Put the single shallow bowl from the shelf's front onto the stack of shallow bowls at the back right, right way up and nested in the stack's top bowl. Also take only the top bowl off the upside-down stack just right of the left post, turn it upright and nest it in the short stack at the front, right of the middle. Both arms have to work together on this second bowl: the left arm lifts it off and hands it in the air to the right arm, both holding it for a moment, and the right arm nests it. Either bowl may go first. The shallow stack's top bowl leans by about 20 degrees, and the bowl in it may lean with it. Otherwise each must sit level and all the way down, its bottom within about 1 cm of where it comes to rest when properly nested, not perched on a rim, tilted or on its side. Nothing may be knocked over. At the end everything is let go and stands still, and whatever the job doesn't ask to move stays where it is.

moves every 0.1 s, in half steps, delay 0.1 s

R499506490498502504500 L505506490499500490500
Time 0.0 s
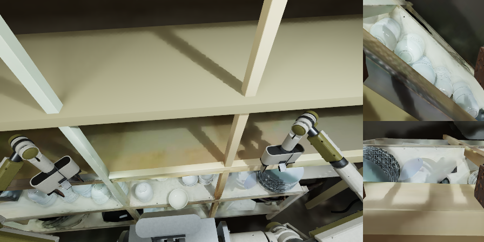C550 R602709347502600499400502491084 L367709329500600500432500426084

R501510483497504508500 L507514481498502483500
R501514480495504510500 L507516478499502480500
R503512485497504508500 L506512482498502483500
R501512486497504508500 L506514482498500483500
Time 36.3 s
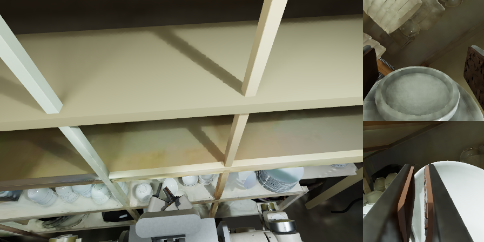C550 R468766348440483578573527562007 L466783359519500598427433515067

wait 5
R511496506 L494504500
R520494511499502498495 L489506496
R523494514 L488508495
R520500517499502493495 L488506495
R520504520498504491495 L486504493
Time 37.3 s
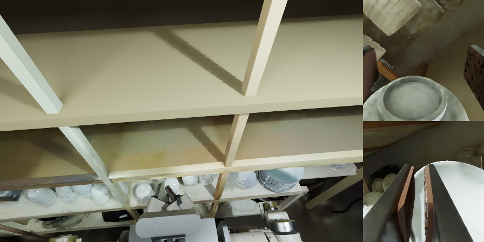C550 R471765351440485579575526561007 L464784358519500598427433515067

R520504520496504493495 L486504493
R510504512498502494495 L493504495
R512506514498504491495 L492502494
R516508518497506487495 L488502492
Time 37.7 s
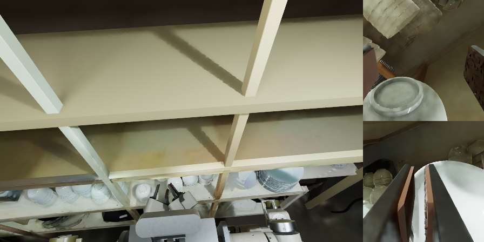C550 R474766354442491581578523559007 L462785357519500598427433515067

R516508521497506487495 L486504491
R509504513496504493495 L492502494
R510504512496504490495 L493500495
R514510519494506484495 L491500492
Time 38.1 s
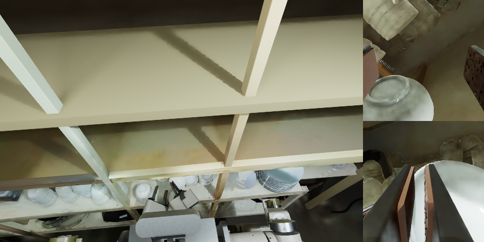C550 R477767357444497583581518556007 L460785356519500598427433515067

R516510521494508484495 L488502489
R509504513496504490495 L492502494
R509506513496504490495 L492502494
R514510519496508483495 L489500491
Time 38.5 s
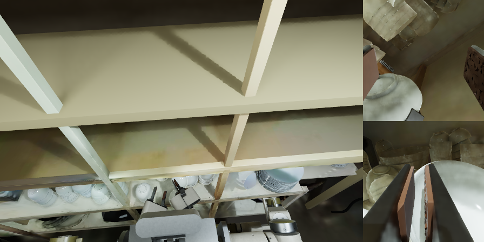C550 R480770361448506585585511551007 L458785354520500598427433515067

R514512519493510480495 L486502491
R506506510495506488495 L493502495
R505506512495504491495 L493500495
R513512518494508484495 L489500491
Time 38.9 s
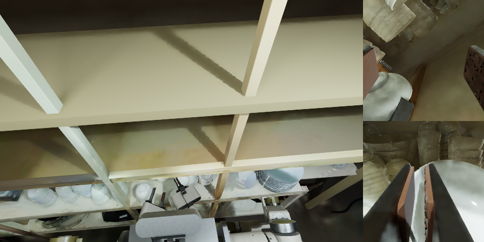C550 R483772365454515587589503546007 L456786352520500598427433515067

R514512519494508481495 L488502489
R504506510496504490495 L492502494
R505506512496504490495 L492500494
R512512516493508482495 L489500491
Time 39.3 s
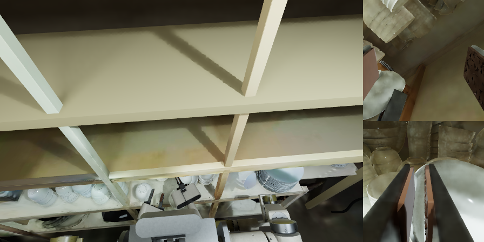C550 R485774368461524589591494542007 L454786351520500598427433515067

R511512519494508481495 L488500489
R505506512496504490495 L493500492
R505508512496504490495 L495500494
R510514518495506485494 L491500492
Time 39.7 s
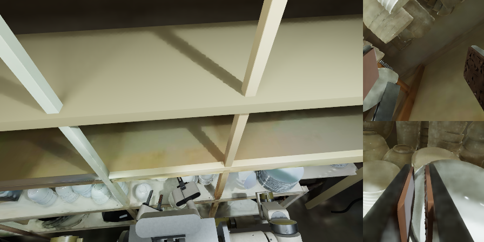C550 R487777371468531589592486538007 L453786349520500598427433515067

R510514518495508485494 L486502491
R506508510496504490495 L492502494
R504510510498502491494 L493500492
R510516515496506490494 L489500491
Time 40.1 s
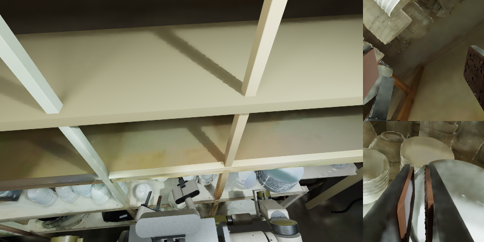C550 R489780374475537590591478534007 L451786347520500598427433515067

R512518516496506490494 L488500489
R504510510499502493494 L492500494
R502512509499502496495 L492500494
R508520512498502494494 L489500491
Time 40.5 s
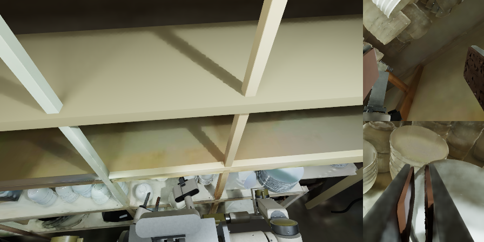C550 R491783377480540590591473532007 L449786345520500598427433515067

R509522513498502494494 L489500491
R507514508 L493500492
R504516505 L493500492
R504520505 L491500492
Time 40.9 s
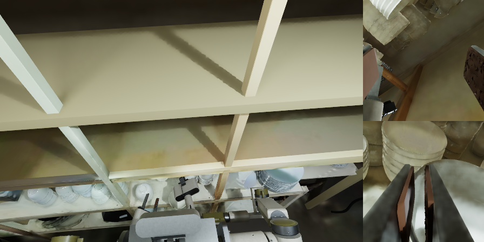C550 R493787379483542589590471531007 L447786344520500598427433515067

R505522506 L491500492
R504520505500502497494 L493500492
R504516502 L493500492
R504516502 L492500494
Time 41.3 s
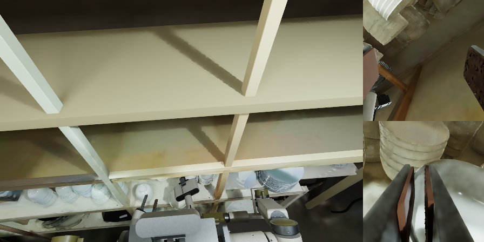C550 R493791380484542590590470530007 L445786342520500598427433515067

R501516502 L493500495
R502514499 L493500495
R502512499 L495500494
R501512502 L496500495
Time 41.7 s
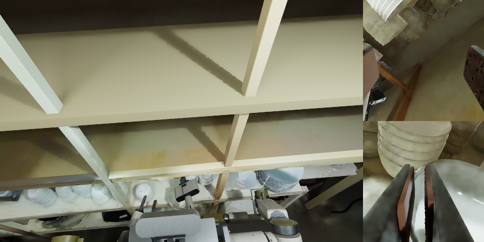C550 R494794380484542590590470530007 L444786341520500598427433515067

R501508502 L497500497
R502508499 L497500497
R502508499 L497500497
R500508500 L496500498
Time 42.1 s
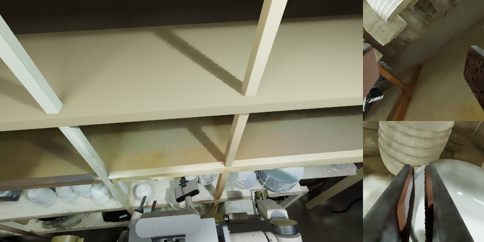C550 R494796380484542590590470530007 L443786340520500598427433515067

R500508500 L496500498
R501506502 L497500497
R501506502 L497500497
R500506500
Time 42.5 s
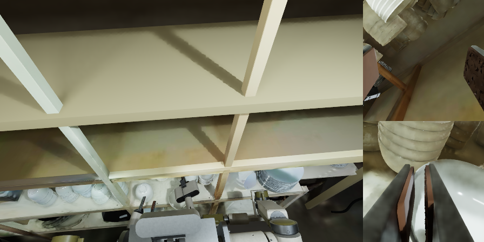C550 R494798380484542589590470530007 L443786340520500598427433515067

L499500498
R502504499 L497500497
R502506499
R500506500 L499500498
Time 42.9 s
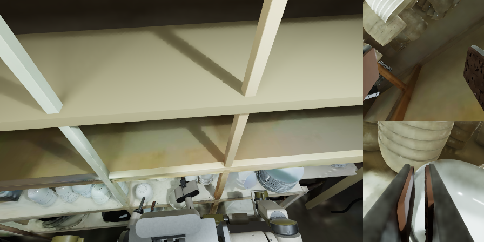C550 R494798380484542590590470530007 L442786339520500598427433515067

R501504502 L497500497
R501504502
R500504500 L499500498
R500504500 L496500498
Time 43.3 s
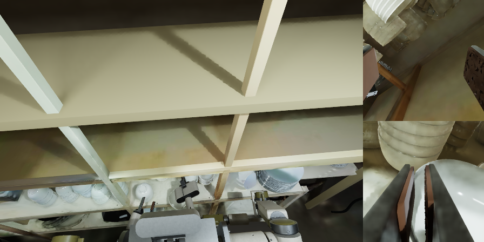C550 R494800380484542589590470530007 L442786339520500598427433515067

R500506500
hold
hold
hold
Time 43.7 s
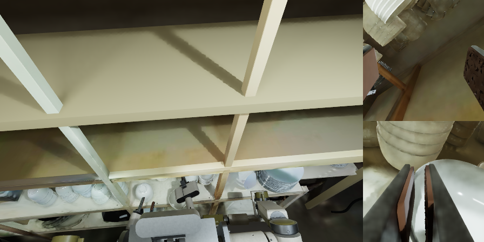C550 R494800380484542590590470530007 L441786339520500598427433515067

hold
R502500499500500500519
R502500499500500500519
R500500500500500500507
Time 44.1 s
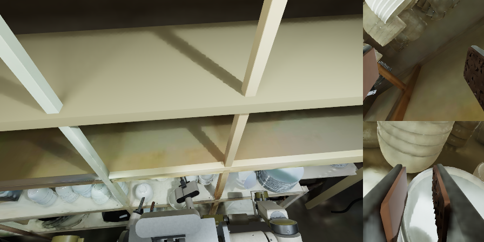C550 R494800380484541590590470530022 L441786339520500598427433515067

hold
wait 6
R500488500
R500476500
R498472501
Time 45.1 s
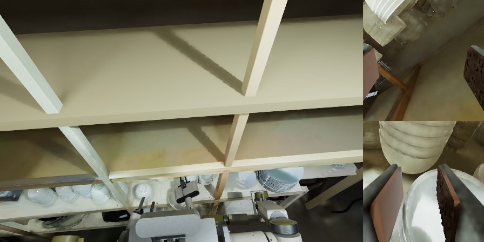C550 R494798380484541589590470531025 L441786339520500598427433515067

R498482501
R501486492
R501482483
R501482483
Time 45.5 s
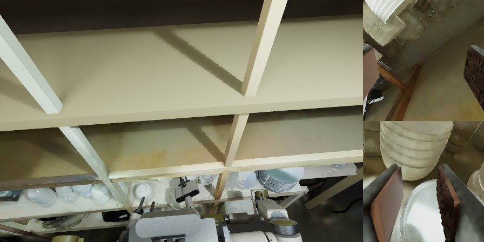C550 R494794379484541590590470530025 L441786339520500598427433515067

R502488477500500506500
R503494473499500508500
R503496473498500507500
R503498485
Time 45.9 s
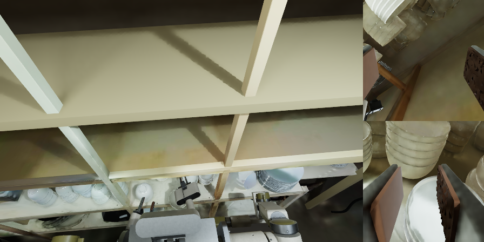C550 R494791374482541589591473531025 L441786339520500598427433515067

R501500483499502508500
R503500476501502513500
R502502472499502511500
R503502482498502507500
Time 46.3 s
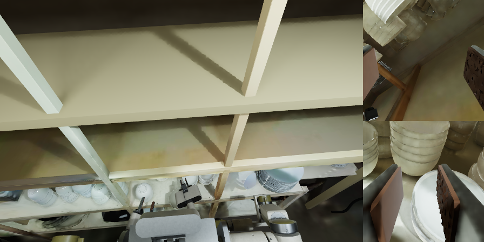C550 R495791370480540590593479530025 L441786339520500598427433515067

R503502482498502510512
R503502476499502517512
R503502473499502517500
R504504483499502508500
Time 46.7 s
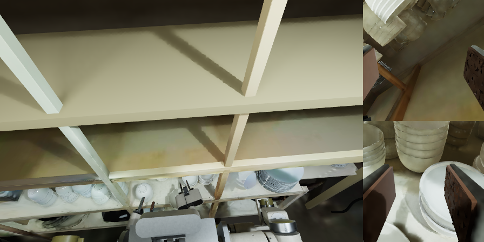C550 R495791365478539590595489528037 L441786339520500598427433515067

R503504482499502511508
R503504476499502517508
R503506473497502518500
R501504483499502511500
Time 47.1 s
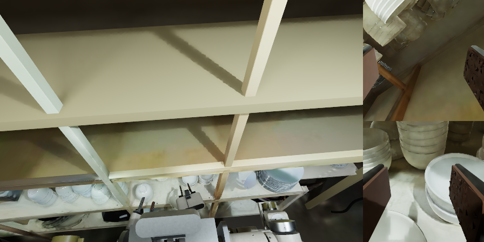C550 R496791361475537590596500527044 L441786339520500598427433515067

R503504482499502511508
R503504476499502517508
R506508473499502517500
R503506482499502511500
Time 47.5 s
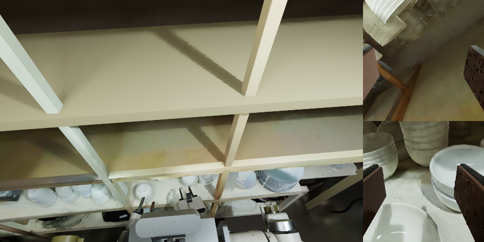C550 R496792356472534590596511525052 L441786339520500598427433515067

R501508483498502510508
R501506480498502513508
R503506479499502511500
R503506482499502511500
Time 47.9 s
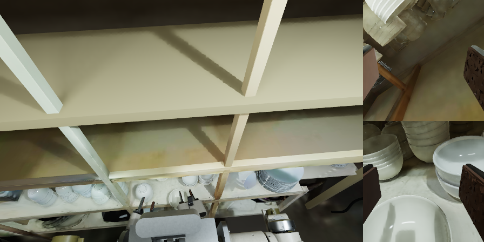C550 R496793352471532590595520524060 L441786339520500598427433515067

R503508482499500508500
R503506485500500506500
R504506486500502506500
R502506487500502506500
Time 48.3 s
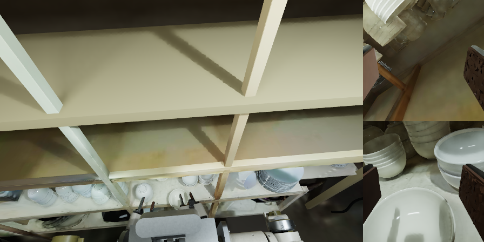C550 R497794349469531590594526523060 L441786339520500598427433515067

R501506489500500506500
R501504489
R501504492500500503500
R502504493
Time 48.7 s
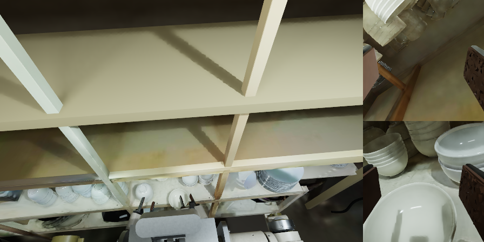C550 R497795346469530590593529523060 L441786339520500598427433515067

R502504493
R499504493
R500502494498502501500
R500502494
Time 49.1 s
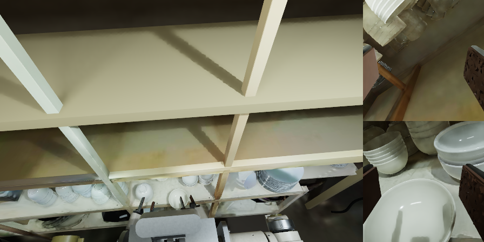C550 R497796345469530590593529523060 L441786339520500598427433515067

R500502494
R502502496500500503500
R500502494
R500502494
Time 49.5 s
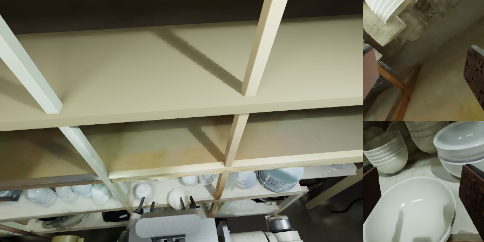C550 R497796344469530590593531522060 L441786339520500598427433515067

R500502497
R500502497
R500502494
R500502494
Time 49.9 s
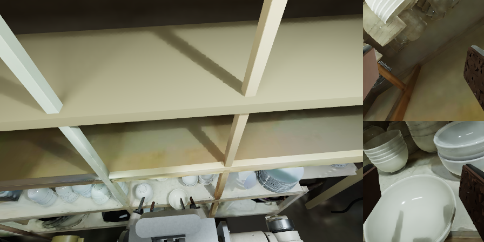C550 R497796343469530590593531522060 L441786339520500598427433515067

R500504497
R500504497500500503500
R502502496
hold
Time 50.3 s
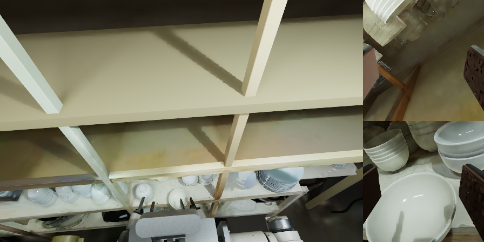C550 R497797342468529590592532522060 L441786339520500598427433515067

hold
hold
hold
R501508507500500500490
R502518517500500500490
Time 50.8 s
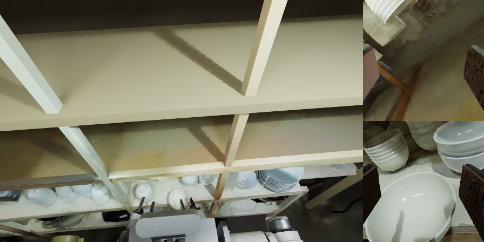C550 R498797342468529590592532522057 L441786339520500598427433515067

R503520519
R503520519500500500488
R503520519500500500488
R503518519
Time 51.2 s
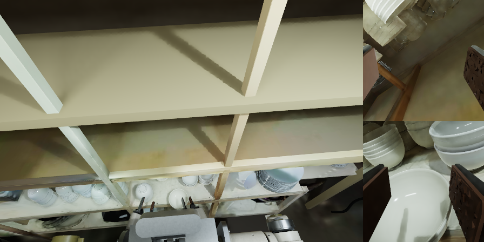C550 R498802345468529590592532522043 L441786339520500598427433515067

R503518519500502500493
R502516517500502500494
R500514516
R501512513
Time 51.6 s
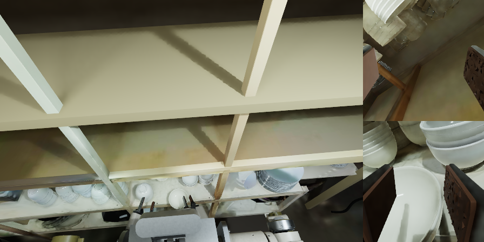C550 R499806349469530590592532521036 L441786339520500598427433515067

R501510510
R501510510
R501510510
R501510510
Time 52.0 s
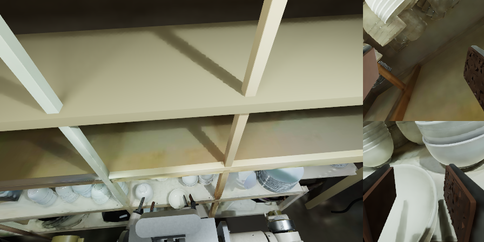C550 R499808352469530590592532521036 L441786339520500598427433515067

R499508508
R501506507
R500504506
R500506506
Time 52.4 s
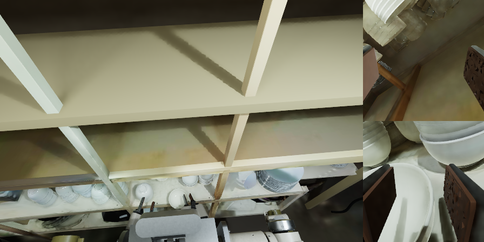C550 R499810353469530590592532521036 L441786339520500598427433515067

R500506506
R500504506
R501504504
R501504504
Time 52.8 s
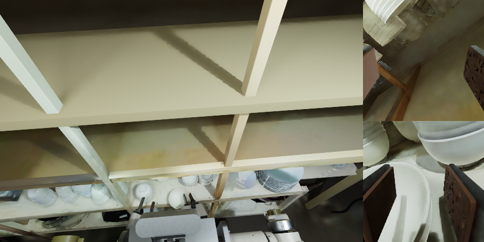C550 R499811354469530590592532521036 L441786339520500598427433515067

R500504503
R500504503
R500502503
R500502506
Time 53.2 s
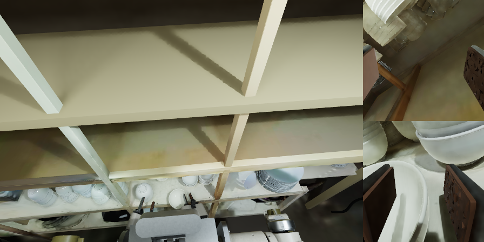C550 R499812355469530590592532521036 L441786339520500598427433515067

R500504506
R500504503
R500502503
R500502503
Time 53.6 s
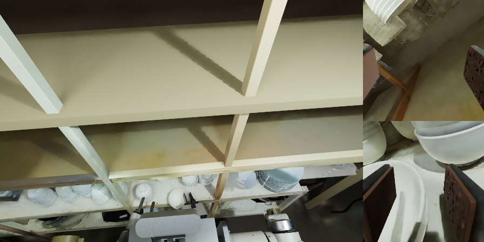C550 R499813356469530590592532521036 L441786339520500598427433515067

R500504503
R500504503
hold
hold
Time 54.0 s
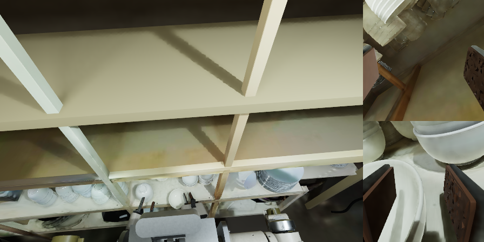C550 R499814356469530590592532521036 L441786339520500598427433515067

hold
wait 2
R501500502500500500465
R501500502500500500465
R500500500500500500487
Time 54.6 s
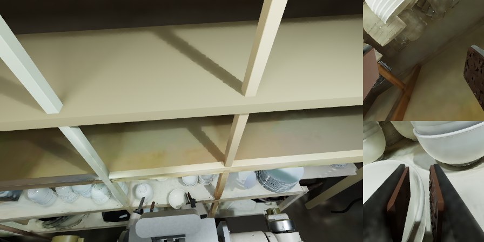C550 R499813356469530590592532521011 L441786339520500598427433515067

R500500500500500500493
R500500500502500499493
R500500500500500500493
R500490500
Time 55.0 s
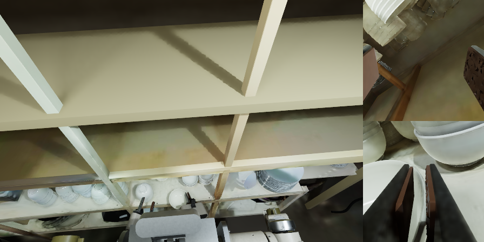C550 R499813357469529590592532521008 L441786339520500598427433515067

R500476497
R500478497
R500478497
R500474497
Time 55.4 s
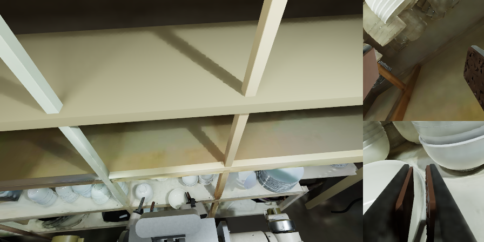C550 R499810356469530590592532521008 L441786339520500598427433515067

R500478497
R500478497
R499474496
R499478496
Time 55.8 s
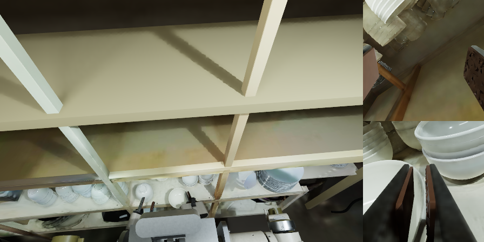C550 R499805355469530590593531521008 L441786339520500598427433515067

R499490498
hold
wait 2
R509498498
R533500490504498502493
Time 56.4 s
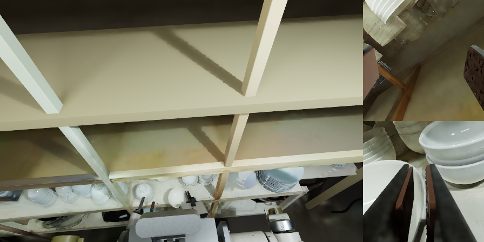C550 R499803355469530590592532521008 L441786339520500598427433515067

R563500478508494503493
R588500464508492503493
R603496451507488502493
R607492434507482502493
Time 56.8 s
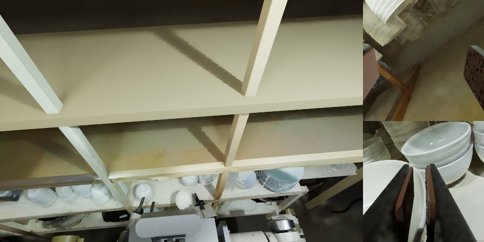C550 R513801349463523590590534528008 L441786339520500598427433515067

R606488421506478500493
R598486412502476499493
R586482407496474498493
R573482410493474495493
